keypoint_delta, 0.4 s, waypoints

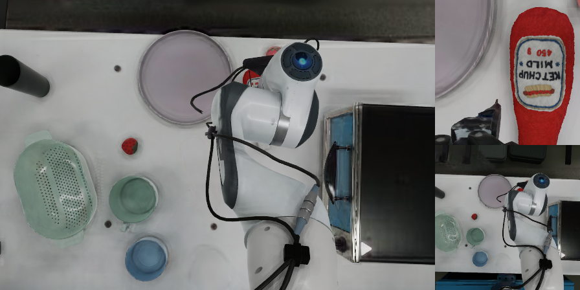R 133 976 156, -1 100 0, 99 1 15, 85. Camera 1054, 1 100 4, 100 -1 0

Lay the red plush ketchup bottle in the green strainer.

R499560501505501501496501499
